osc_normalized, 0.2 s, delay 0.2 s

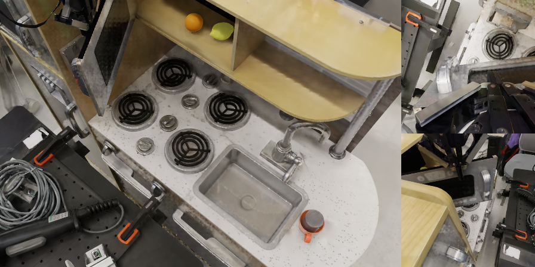R 479 147 390, -8 6 -99, 89 46 -5, 1. Camera 239 -364 913, 37 34 -87, 68 -74 0

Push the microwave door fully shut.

[0.114, -0.113, -0.002, -0.048, -0.092, 0.206, 0.96]
